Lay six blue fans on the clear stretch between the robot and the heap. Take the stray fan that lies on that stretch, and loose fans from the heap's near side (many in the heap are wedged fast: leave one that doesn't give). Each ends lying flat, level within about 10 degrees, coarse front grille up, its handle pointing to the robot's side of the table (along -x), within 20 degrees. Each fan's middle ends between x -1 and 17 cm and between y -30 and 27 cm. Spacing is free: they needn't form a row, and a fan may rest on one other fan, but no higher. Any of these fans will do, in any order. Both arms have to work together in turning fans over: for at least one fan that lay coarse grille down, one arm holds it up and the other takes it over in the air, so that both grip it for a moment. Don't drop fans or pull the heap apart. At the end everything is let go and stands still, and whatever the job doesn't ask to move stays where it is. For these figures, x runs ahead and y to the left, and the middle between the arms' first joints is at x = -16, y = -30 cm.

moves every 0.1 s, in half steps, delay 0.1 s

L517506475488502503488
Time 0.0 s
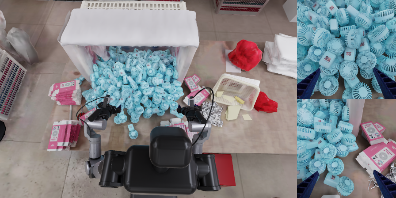C566 R576775365492560580599499511104e580768260 L440776368523560577596499472103e425760257

L534514450478504505488
L534508460484506507494
L532514460486504507500
L538522452482504507500
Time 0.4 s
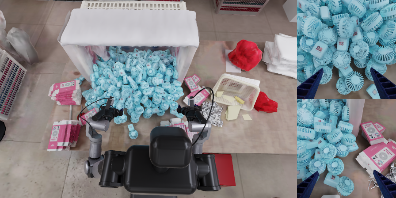C566 R576775365492560580599499511104e580768260 L445779360522570568596498471092e424759257

L543526446480504505500
L526518465488504505500
L526522467488504505500
L532534454482502505500
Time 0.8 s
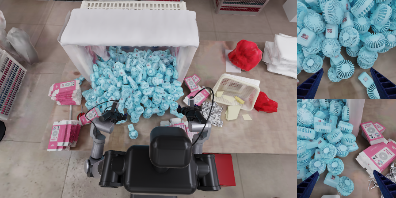C566 R576775365492560580599499511104e580768260 L452784351520578559595499469092e424759257

L539536448482504505500e486490497
L526524467488504503500e476484499
L522530467486504505500
L530540458482504505500
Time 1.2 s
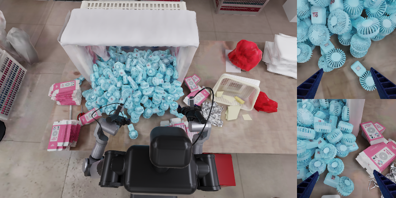C566 R576775365492560580599499511104e580768260 L458792341518586548595498468092e423758257

L536544454482504505500
L525528471488502505500e480486509
L525532471486504505500e475482517
L526544463482506507500
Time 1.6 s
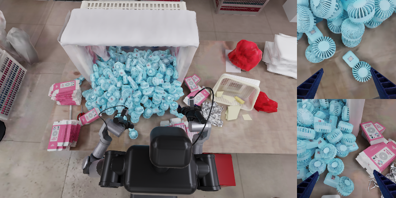C566 R576775365492560580599499511104e580768260 L464799334516591537594498466092e422758259

L530552456478504505500
L519530477488502503500e491492518
L517530479484502505500e488486535
L517540471476504509500
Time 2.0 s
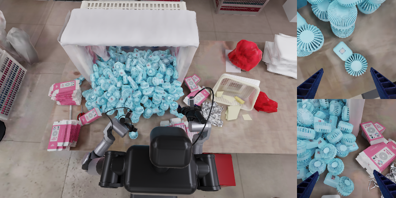C566 R576775365492560580599499511104e580768260 L468807327513596525594496465092e422757264

L517532477482504507500
L513528483480504505500e500488546
L511530483476502507500e497482558
L504522492484502507500
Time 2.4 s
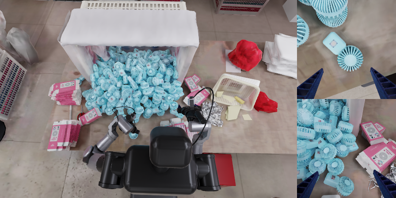C566 R576775365492560580599499511104e580768260 L471814322509599509593495464092e423755273

L506518492482504507500
L505518490476504507500e511484556
L506514494480502507500e503476556
L498512500492500506500
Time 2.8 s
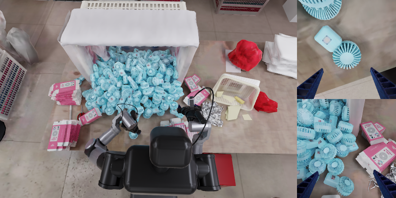C566 R576775365492560580599499511104e580768260 L472818320504600495593495463092e424753281

L502512498
L502512496e485482511
L504512496e481476515
L500510498
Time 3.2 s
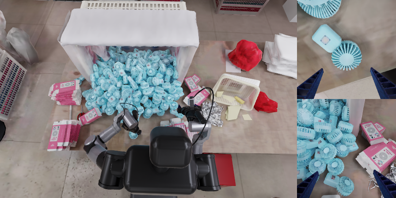C566 R576775365492560580599499511104e580768260 L473820320503600494593495463092e423751285

L502508498
L500504500
Le490488506
Le490488506
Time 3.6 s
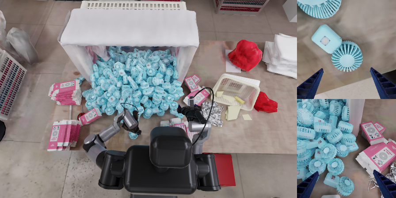C566 R576775365492560580599499511104e580768260 L473821320503600494593495463092e422749286

hold
hold
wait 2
L504530498502498500500
L506560498504494502500
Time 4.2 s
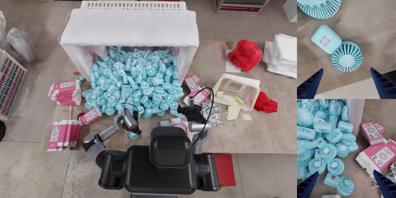C566 R576775365492560580599499511104e580768260 L473823321503600496593495463092e422749286

L504552492
L502536492
L500534498e502500502
L500530494e500498504
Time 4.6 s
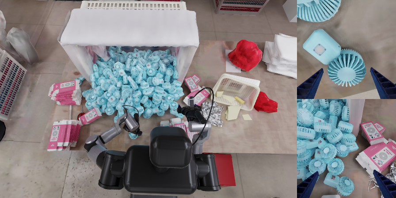C566 R576775365492560580599499511104e580768260 L474832319503600496594496465092e424751285

L498520498
L500508500500500500460
L502502500500500500460
L502500500500500500460
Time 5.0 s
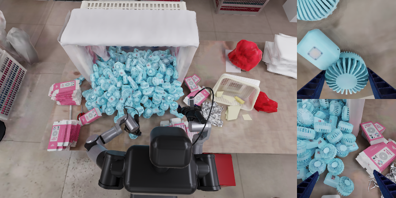C566 R576775365492560580599499511104e580768260 L474835319502600496594496465070e424751285

L502500500500500500460
L500500500500500500460
L500500500500500500460
L498482502
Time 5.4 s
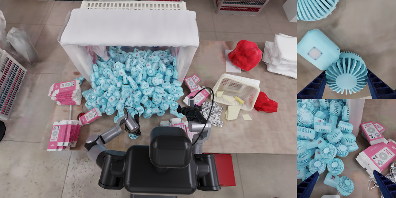C566 R576775365492560580599499511104e580768260 L474835319502600496594496465070e424751285

L496466502
L490440500
L484424497
L490452500500454500490
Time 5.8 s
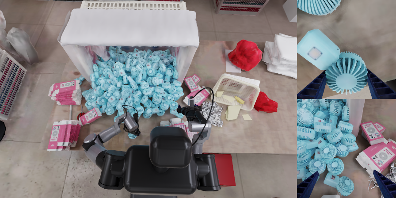C566 R576775365492560580599499511104e580768260 L472826318502600495594496465070e422749285

L500486504500408502490
L502500498496394504490e503514480
L502498498496394502490e501510482
L498498500498396504490
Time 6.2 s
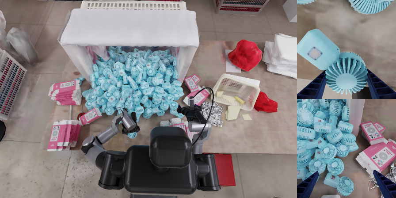C566 R576775365492560580599499511104e580768260 L471822319503600496591499541070e421751281

L500500498496396504490
L504500498496396502490
L500498500498396502490e507514474
L500498498498396502490e503510478
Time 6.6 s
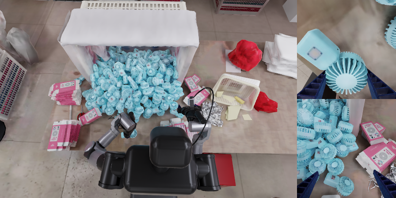C566 R576775365492560580599499511104e580768260 L472822318503600495533503594070e425756275

L500498500496396504490
L502500498496396504490
L502500498498394502490
L502498496498442500490e507508486
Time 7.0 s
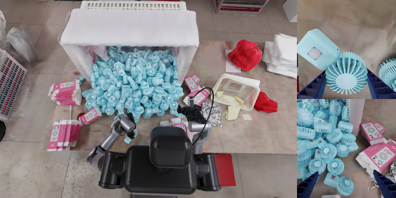C566 R576775365492560580599499511104e580768260 L472822319503600496454505588070e428760270

L500498498500490500490e488494505
L498498504
hold
hold
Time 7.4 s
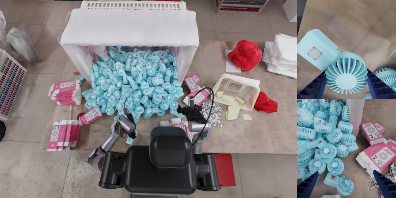C566 R576775365492560580599499511104e580768260 L471822318503600496450505586070e428760268

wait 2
L470498499502484502490
L440498499506470506490
L446500497504476506490
L462524496504482502490e463478484
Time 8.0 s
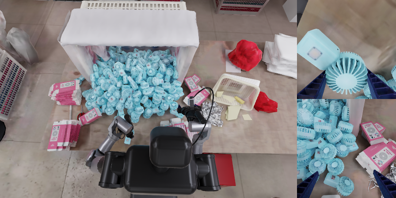C566 R576775365492560580599499511104e580768260 L464822318501600499438501578070e425759264

L458546500504480504490e465480480
L461542490500486506490
L484534493498494502490
L492536494
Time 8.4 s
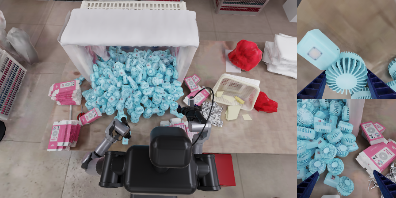C566 R576775365492560580599499511104e580768260 L458829319499600502431498572070e421757261

L494532494
L496522494
L498512496500500500514e492494502
L500506496500500500514e492494502
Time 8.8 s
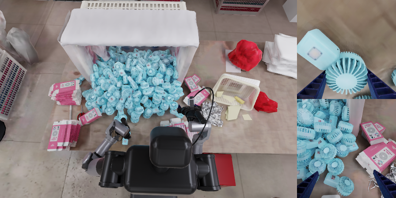C566 R576775365492560580599499511104e580768260 L457834319499600502430498572071e422757261

L498502496498500500511
hold
hold
hold
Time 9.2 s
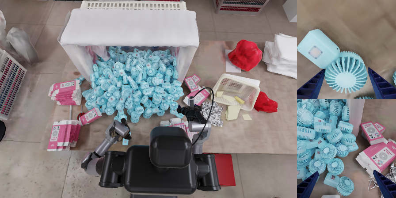C566 R576775365492560580599499511104e580768260 L457834318499600501430499572082e421756261

hold
L500484500
L500466500
L502446504
L502436502
L502458506502544500500
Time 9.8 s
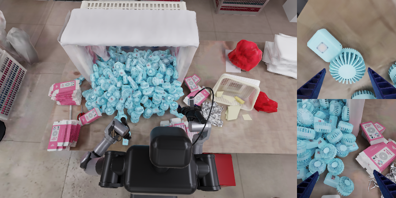C566 R576775365492560580599499511104e580768260 L457826317499600500430499572082e419755262

L500486506502588500500e454454538
L498500500500600502500e458450540
L496502500498600504500
L500500500498598502500
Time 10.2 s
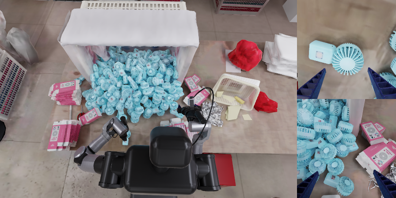C566 R576775365492560580599499511104e580768260 L457823318499600501496499600082e412746270

L498500502500598502500
L511474523502570504513
L526448547504544504513
L542434570506540502507
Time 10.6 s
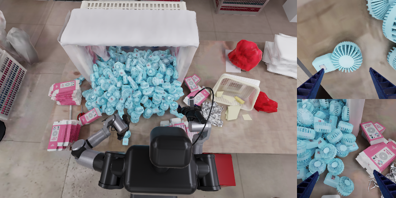C566 R576775365492560580599499511104e580768260 L459818323497600503548499588094e411741280

L548432576506538502500
L542444572506532502500
L535460558506526500500
L531466553504524500500e521468553
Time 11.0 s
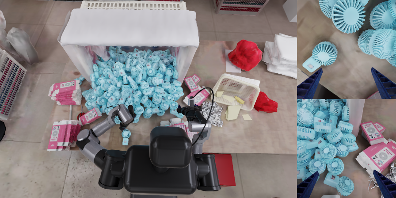C566 R576775365492560580599499511104e580768260 L467807335498600507567496574095e416738292

L520478535502514502500e510466542
L518482541504514502500
L528482549504522500500
L537476560504524500500
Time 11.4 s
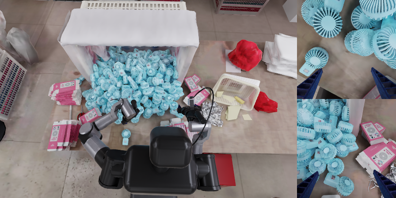C566 R576775365492560580599499511104e580768260 L473801346499600510578495562095e421733302

L522486537502514500500
L520494537504520500500e517476527
L526498545504530500500e524474533
L520494541504520502500
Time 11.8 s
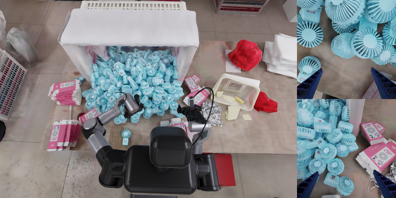C566 R576775365492560580599499511104e580768260 L479799355501599513588493546095e426730308

L518502531504522500500
L517506529504530498500
L513506521502522500500
L511508517504522500500
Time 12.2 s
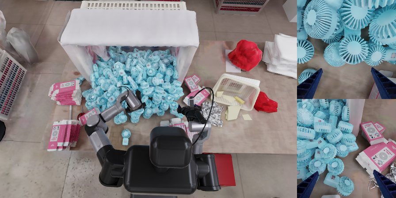C566 R576775365492560580599499511104e580768260 L482799361504599514595492530095e430728311

L511508517504526498500
L507508514502522498500
L504508510502510500500
L504510506
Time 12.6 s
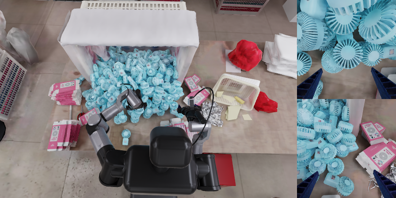C566 R576775365492560580599499511104e580768260 L484801364507598516598490516095e431728312

L504510506
L502510506
L502510506
L502508506
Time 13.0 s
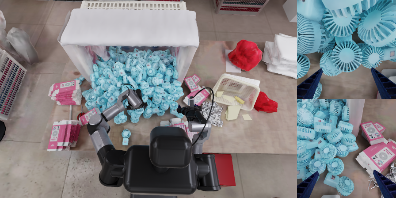C566 R576775365492560580599499511104e580768260 L485803365507598516598490516095e432729312

L502504504
hold
hold
hold
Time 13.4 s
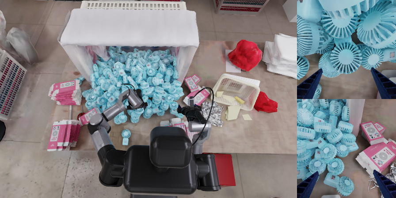C566 R576775365492560580599499511104e580768260 L485803365507598516598490516095e434730313

hold
L500528504496506502500
L500556508494510504500
L500554504496504504500
L498540504
L500528502
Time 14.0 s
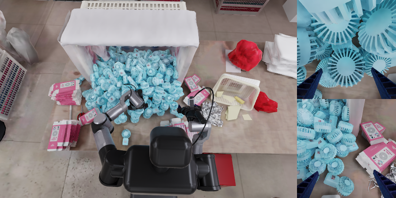C566 R576775365492560580599499511104e580768260 L486813367506599514599492511095e438732313

L498522500
L500512500500500500460
L498506498500500500460
L498504496498500500460
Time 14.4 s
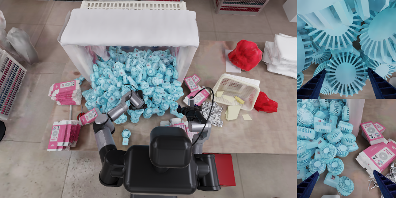C566 R576775365492560580599499511104e580768260 L486815368506599514599493511076e439733313

L498502496498500500460
L498502498500500500460
L498502498500500500460
L503494490
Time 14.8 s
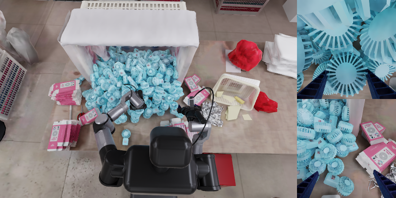C566 R576775365492560580599499511104e580768260 L486815368506599514599493511071e439733313

L509484484
L515466473
L520452465
L520434455
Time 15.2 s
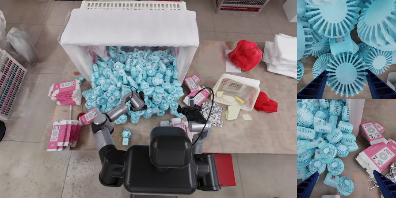C566 R576775365492560580599499511104e580768260 L488810362505599513599494512071e436731312

L516422449
L506416450
L498416450
L499448474500460492490
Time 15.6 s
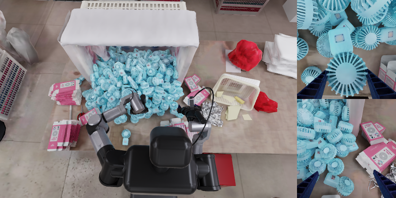C566 R576775365492560580599499511104e580768260 L488796351505599512599493512071e431728311

L504482496497416488490
L500498500495404486490
L504496502495406484490
L502498502495404486490
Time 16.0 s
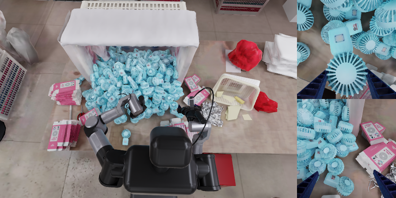C566 R576775365492560580599499511104e580768260 L488792349506599513573487567071e428729309

L504498502495404486490e496508492
L504496500495406486490e494504494
L500496500495406486490
L502498500495404486490
